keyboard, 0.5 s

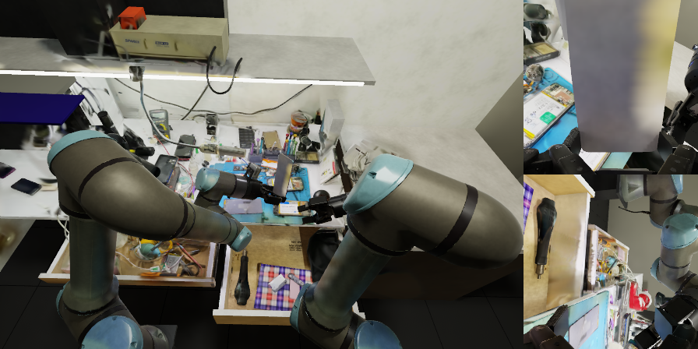R 160 782 487, -94 34 -7, -33 -94 -6, 88. L 86 772 571, 79 55 25, 48 -33 -81, 81. Camera 920, 2 76 65, 100 -3 0

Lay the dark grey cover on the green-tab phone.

R> d9 f16 s10 k3 e1 l2 L> a6 f43 w29 k1 e11 j33 x40
